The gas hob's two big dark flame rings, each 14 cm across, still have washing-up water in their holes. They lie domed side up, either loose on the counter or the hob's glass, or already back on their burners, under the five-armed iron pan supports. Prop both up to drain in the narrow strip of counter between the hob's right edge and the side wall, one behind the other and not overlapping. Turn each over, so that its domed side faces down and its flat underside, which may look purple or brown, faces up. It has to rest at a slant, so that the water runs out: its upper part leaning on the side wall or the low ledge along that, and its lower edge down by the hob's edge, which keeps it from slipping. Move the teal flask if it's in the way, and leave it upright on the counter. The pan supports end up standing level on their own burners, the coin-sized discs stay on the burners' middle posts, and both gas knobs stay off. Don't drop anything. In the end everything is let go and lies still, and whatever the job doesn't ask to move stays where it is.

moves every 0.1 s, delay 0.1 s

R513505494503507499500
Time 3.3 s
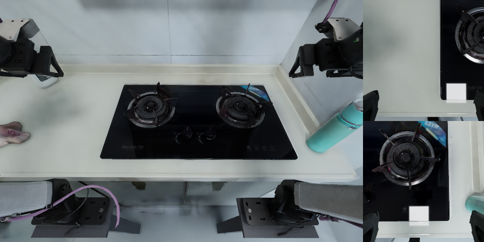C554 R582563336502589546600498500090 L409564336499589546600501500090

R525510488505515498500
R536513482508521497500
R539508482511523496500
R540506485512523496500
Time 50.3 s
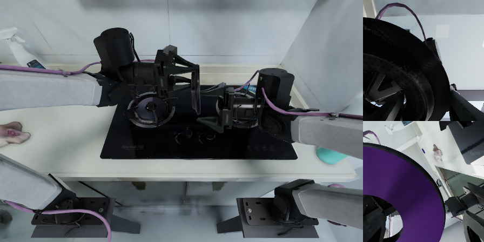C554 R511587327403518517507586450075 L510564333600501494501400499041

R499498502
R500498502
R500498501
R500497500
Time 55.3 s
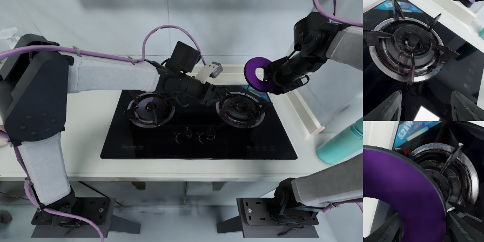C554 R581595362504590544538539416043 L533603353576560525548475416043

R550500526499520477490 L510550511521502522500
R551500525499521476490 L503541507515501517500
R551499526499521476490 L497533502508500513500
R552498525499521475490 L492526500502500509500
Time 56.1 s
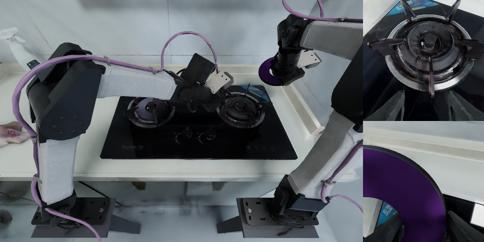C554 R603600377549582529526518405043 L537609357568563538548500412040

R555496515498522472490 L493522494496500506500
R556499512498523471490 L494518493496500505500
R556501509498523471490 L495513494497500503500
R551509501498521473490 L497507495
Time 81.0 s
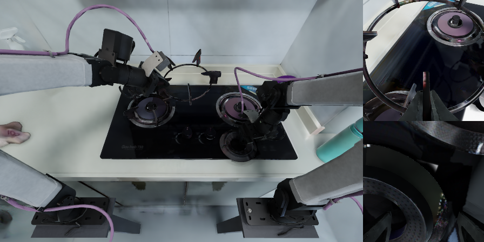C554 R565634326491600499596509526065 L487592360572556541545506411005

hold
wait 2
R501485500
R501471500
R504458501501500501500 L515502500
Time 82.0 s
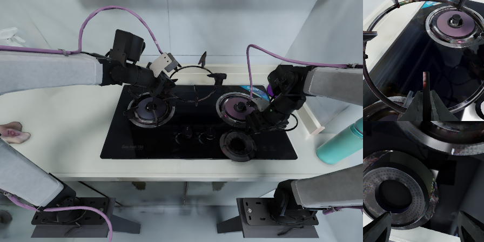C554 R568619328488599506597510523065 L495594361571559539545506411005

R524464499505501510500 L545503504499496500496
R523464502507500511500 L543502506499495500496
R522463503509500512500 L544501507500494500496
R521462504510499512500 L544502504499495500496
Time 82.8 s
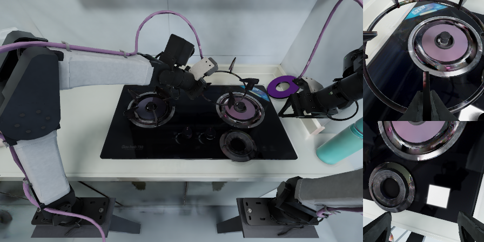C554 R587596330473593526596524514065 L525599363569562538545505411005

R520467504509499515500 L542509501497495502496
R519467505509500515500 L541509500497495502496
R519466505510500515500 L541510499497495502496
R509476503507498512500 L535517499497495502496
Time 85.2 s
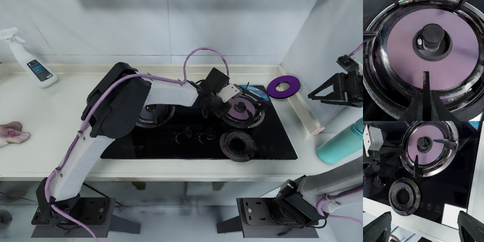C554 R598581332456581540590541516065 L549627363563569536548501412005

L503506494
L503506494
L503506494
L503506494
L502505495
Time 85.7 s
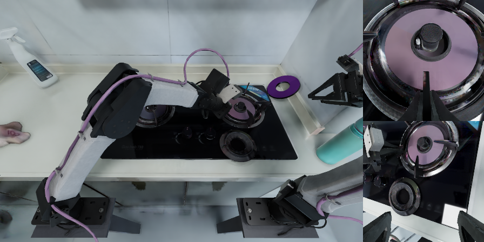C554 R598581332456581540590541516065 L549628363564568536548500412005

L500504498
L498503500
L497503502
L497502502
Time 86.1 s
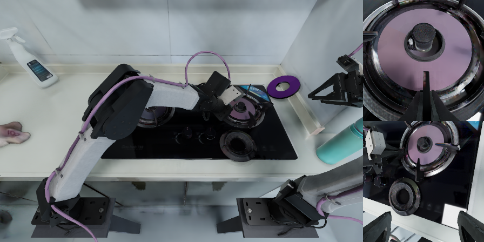C554 R598581332456581540590541516065 L550628361565567535548500412005

L497502502
L497502502
L497502501
L498502501
L498502500
L498502500
L499502500
L499502499
L499502499
L499502499
L499502500
L499502499
hold
L499502499500500500526
L499502500500500500526
L498503499499500501519
L495507496498500503500
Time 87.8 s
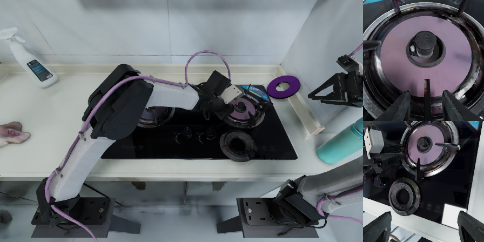C554 R598581332456581540590541516065 L552627362567565537548501412029

L495509495497500504500
L495509496497500503500
L494508497497500503500
L496506497498500503500
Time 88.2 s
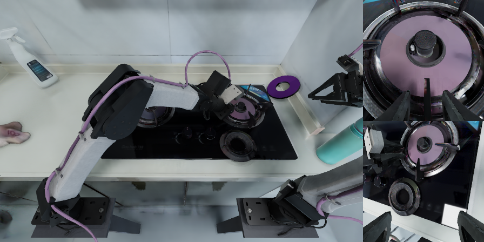C554 R598581333456581540590541517065 L551627362566566537548501412029

L490493493
L485478491
L482463487
L486445486501501499500
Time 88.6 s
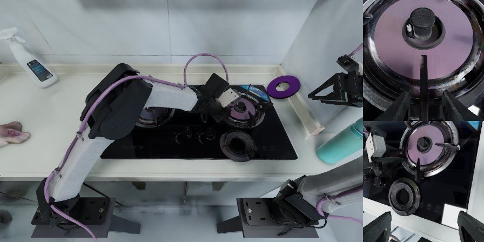C554 R598581333456581540590541517065 L547630359562571533548499412029

L496442479501502500506
L502452471500502503506
L507470461497502507509
L511478454495503510506
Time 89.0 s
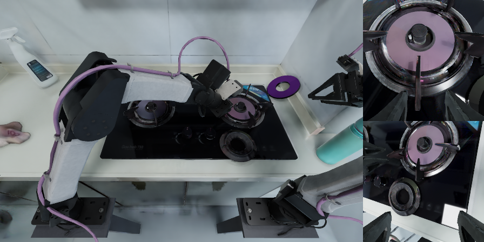C554 R598581333456581540590541517065 L545616352560573533547501412038

L512481454495503510509
L510481457496501510506
L507490460496500510509
L506498460495500511506
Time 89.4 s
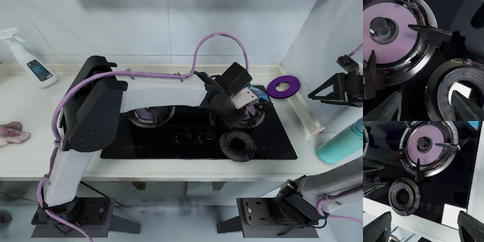C554 R598581333456581540590541517065 L550612336554580526542501409049

L506508460495500511508
L506518462495500512505
L504529466494500512507
L503533471495499512505
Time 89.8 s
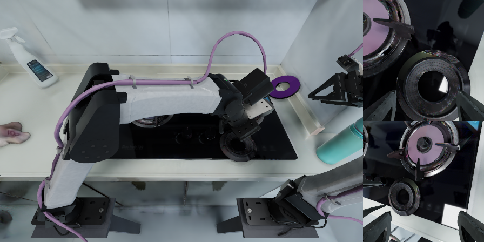C554 R598581333456581540590541517065 L553612325549585522540501408057

L501528477496499510500
L502517487498499506500
L503510490498499504505
L504508491499499503505
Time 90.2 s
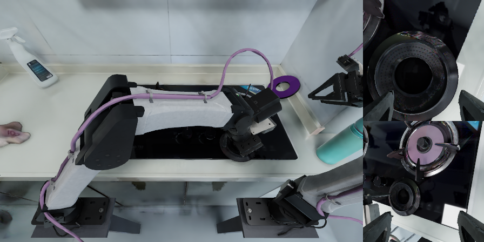C554 R598581332456581540590541516065 L553620317540590518539501408062

L505510491499499503500
L504512489499500503500
L504512490499500503500
L504511491499500503500
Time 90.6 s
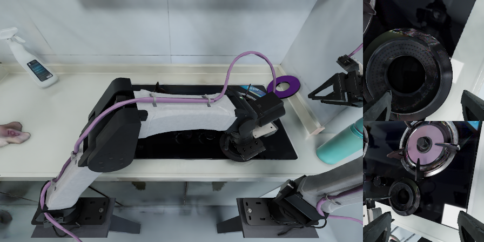C554 R598581332456581540590541516065 L554622314538591516539500408065

L504510492499499503500
L505510492499499503500
L504509494
L503507496
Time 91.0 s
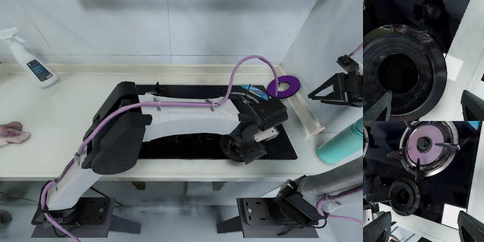C554 R598581332456581540590541516065 L555623312537592516539500408065

L502506498
L502505499
L502505499
L502505499
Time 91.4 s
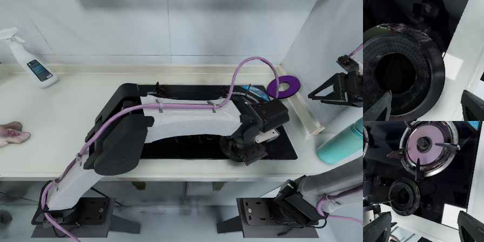C554 R598581332456581540590541516065 L555624312536592516539500408065

L501503499
hold
hold
hold
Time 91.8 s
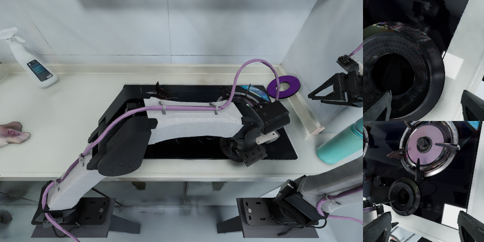C554 R598581332456581540590541516065 L555625312535592516540501408065

hold
L507506500
L512511501
L513513501
L506517499
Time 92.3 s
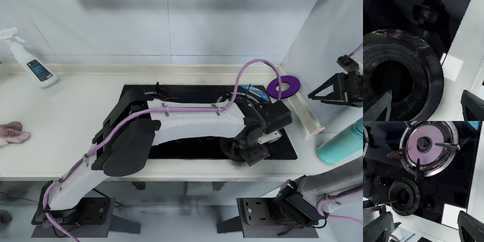C554 R598581332456581540590541516065 L559627312536592516540501408065

L500516499
L499512499
L500513500
L499515500
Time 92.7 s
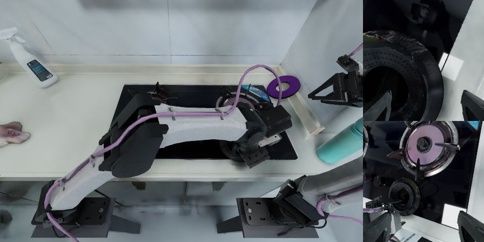C554 R598581332456581540590541516065 L559629312535592516540501408065

L499515500
L498517500
L498518499
L498515499
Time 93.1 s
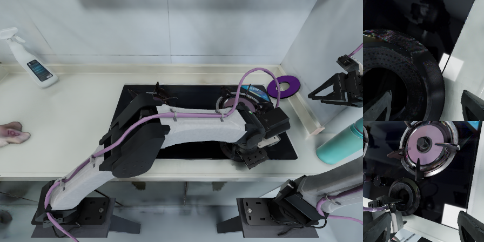C554 R598581332456581540590541516065 L559631312536592516540501408065

L499512500
L499510500
L499509500
L498508499
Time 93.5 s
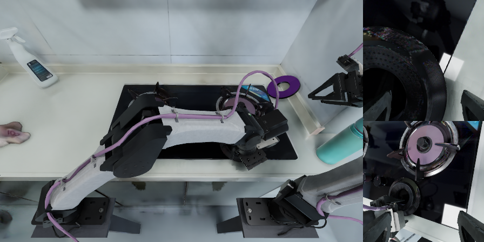C554 R598581332456581540590541516065 L559633312536592516540501408065

L498508499
L498507499
L499504500
hold
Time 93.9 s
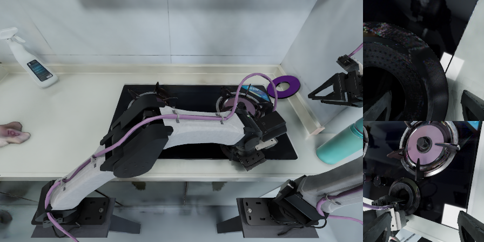C554 R598581332456581540590541516065 L559634312535592516540501408065

hold
L499501500500501500460
L499501500500500500460
L499500500500500500460
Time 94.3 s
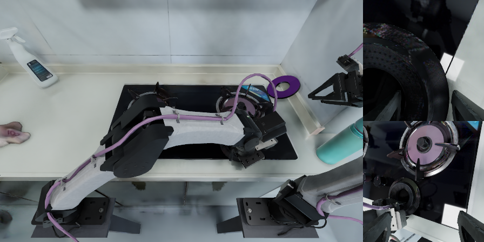C554 R598581332456581540590541516065 L559635312535592517540501408043

L499500499499501500460
L499500499499501500460
L499500499499501500460
hold
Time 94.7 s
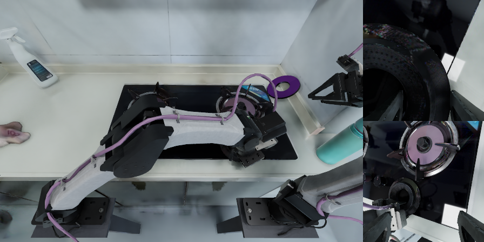C554 R598581332456581540590541516065 L559635312535592517540501408043

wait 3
L505487502501500497490
L510472506503500494490
L513466507504500492490
L512451508503500492490
L510437508502500491490
L510431508502499490490
L506424513499497486490
L506430512500497486490
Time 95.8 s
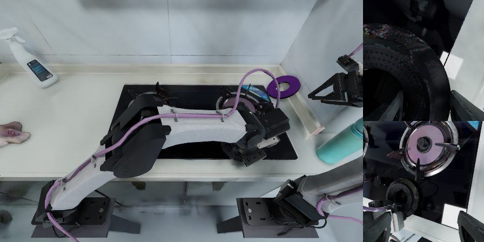C554 R598581332456581540590541516065 L559631311535593514539499408043

L501420518497495482490
L503425518499496482490
L505432515501497484490
L503430518498495481490
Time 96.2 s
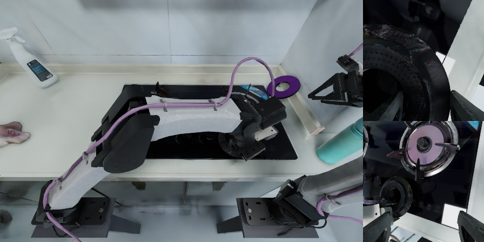C554 R598581332456581540590541516065 L556625313538592510542492410042

L498427519493493478460
L499430518495494479460
L506431518499495480460
L501429523499494480490
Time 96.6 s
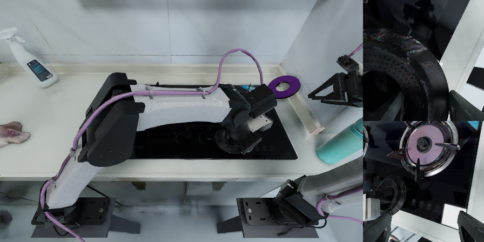C554 R598581332456581540590541516065 L554619315544590503546480413042

L494427525494492478490
L497432521495494479490
R485500501497503507500 L497423523494493475490
R486500501497503507500 L505429515498496478490
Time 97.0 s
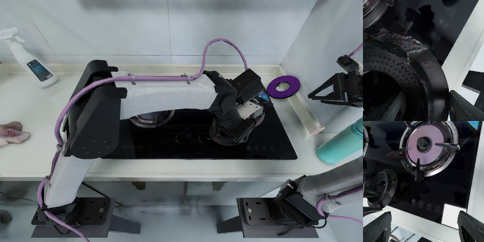C554 R598581333456581539590541515065 L548613321551586500552469421041

R473501503494505513500 L502425513495496475490
R462500503493507518500 L499420517493494473490
R467500502494506516500 L500425515495496475490
R464496503495508517500 L497420521494494473490
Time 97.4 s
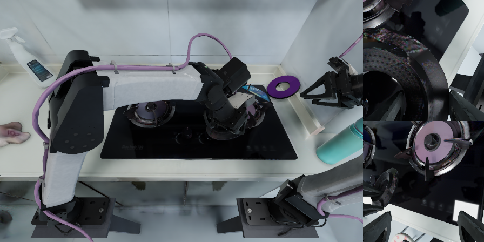C554 R592583333450579535586550509065 L545608323558581494554456428041

R475493502498507512505 L504427515499497476490
R467493503497507516505 L500425514496496474490
R461493504495508519500 L496421516493495472490
R467494503497507516500 L498425513496497474490
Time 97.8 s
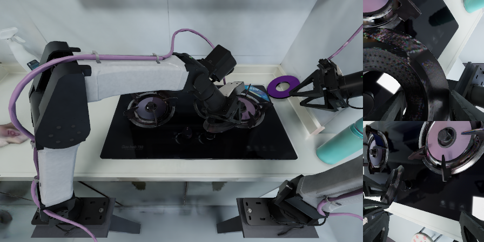C554 R584583334443575533579561500069 L541603328567574492555444438041

R465493504496508517500 L495422518495495473490
R476492504499507512500 L501427512500498476490
R468492505497508516500 L497425512497498473490
R462493505496509519500 L493423515495496471490
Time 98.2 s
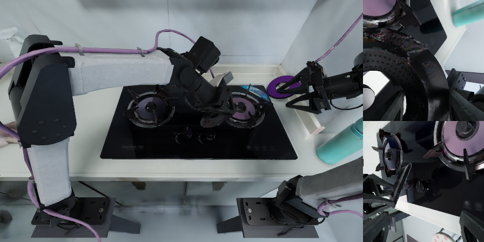C554 R575584335435569532570570491069 L538597332575566490554432451041

R469493504497507516500 L495427513497497474490
R467492505497508518500 L492423516497496472490
R479491506499507513505 L499426510502499475490
R470492505497507516505 L494425510499499473490
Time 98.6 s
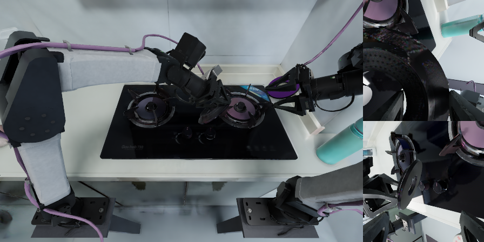C554 R566584336428562533559578481070 L533594337582556490550420465041

R464491507496508519500 L490423514497497471490
R470492505498506516500 L492427511500498474490
R468490506497508518500 L489426514499497473490
R480489508500506513500 L496427508504500476490
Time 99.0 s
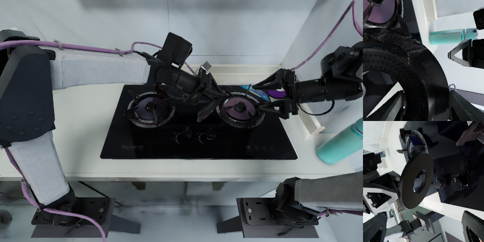C554 R556585336422553534545584470073 L529590342590544492542411482041

R472491507498507516500 L491426509501499473490
R466490509497508519500 L486425513499497472490
R472491506498506516500 L487428510502498474490
R471487509498507518500 L485425513501497473490
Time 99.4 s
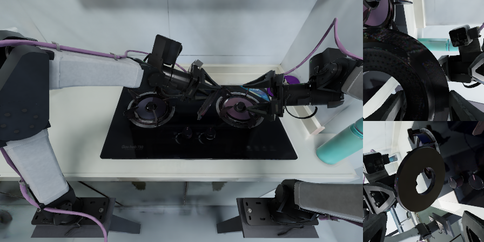C554 R546587336418545535531587461073 L525588346595532495532405497041

R482484512501506513505 L491426506506500477490
R476488509500506515505 L489425506505499476490
R484486508502504511500 L492428502509501479490
R481487507502504512500 L488430504508500479490
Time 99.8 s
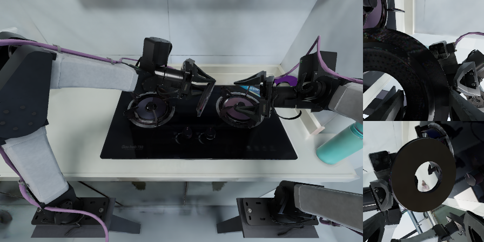C554 R539586338415537538517587454078 L523585349598522499522403508041

R481486509502505512500 L487431505507499479490
R484488506503504509500 L488434504509500481490
R486487507504505508500 L488435503509499482490
R489486509505505507500 L489436502510500482490
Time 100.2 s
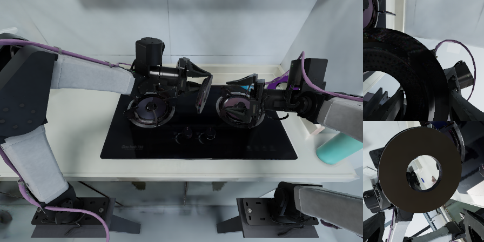C554 R534586339413530539507586449078 L521582352599514502513402515041

R488488507505505507500 L489439502509499483490
R490489507504505506500 L489441502510499484490
R492489507505505505500 L489443502510499485490
R492489506505505505500 L489445502511499486490
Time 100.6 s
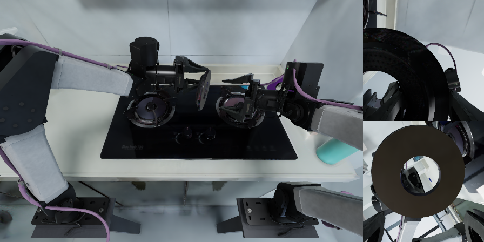C554 R530585340413526541500585447078 L519579353600508504506402520041

R492490506505504505500 L489446502510499486490
R493491505505504504500 L490447502511499487490
R496491505506503503500 L492449500512500488490
R498493504506503502500 L493452499513500489490
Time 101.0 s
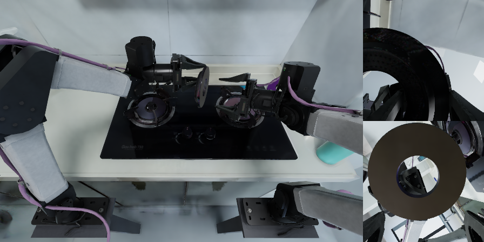C554 R528584340413522543495584446078 L518577354600503506502403523041

R500495503505502501500 L494454498513500490490
R500496502505502500500 L494456498513500491490
R500496502505501500500 L494457498513500491490
R500496502506501500500 L494459498513500492490
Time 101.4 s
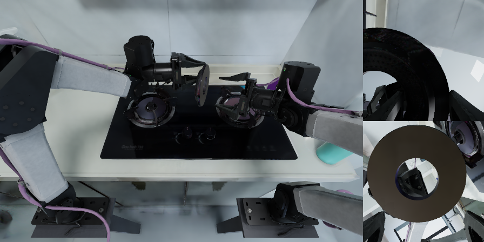C554 R528584341413522544494584446078 L517575354600501506500402522041

R500496501505501500500 L496462498512500493490
R500497501504501500500 L498469497510500494490
R500497501 L500479499507500496490
R500497500 L501491501503500498490
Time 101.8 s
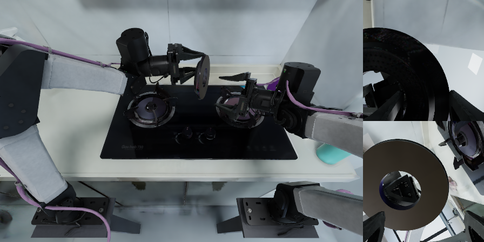C554 R528584341413520546493586449078 L516567354600495505494401514041

R500498500 L501500502
L501504502
L501505502
L501505502
L501505502
L501504502
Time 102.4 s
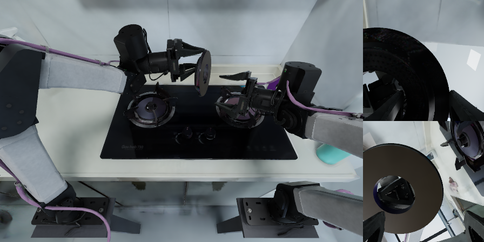C554 R528583341413519546493587451078 L516564353600493505493401511041

L501504502
L501504502
L501504502
L501504502
L501504502
L500504502
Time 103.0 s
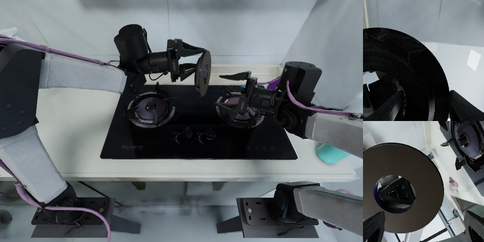C554 R528583341413519546493587451078 L516565354600494505493401511041

L500503501
L500503501
L500503501
R490504502499499499500 L500503501
R482507505499498498500 L500503501
R483507506 L500503501
